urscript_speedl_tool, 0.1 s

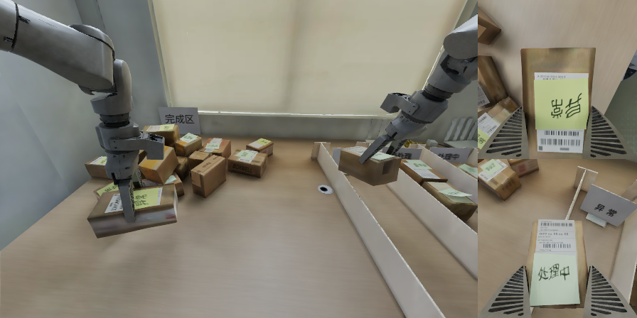R 480 339 587, -9 95 31, 95 0 31, 111. L -297 387 413, -9 100 -2, 25 0 -97, 114. Base. Camera 595, 0 51 86, 100 0 0

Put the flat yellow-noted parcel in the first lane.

speedl(in_tool([0.000, 0.000, 0.000, 0.00, 0.00, 0.00]), a=5) # right
rq_move(97) # right
speedl(in_tool([0.000, 0.000, 0.000, 0.00, 0.00, 0.00]), a=5) # left
rq_move(27) # left
set_base([-0.007, -0.049, -0.05])
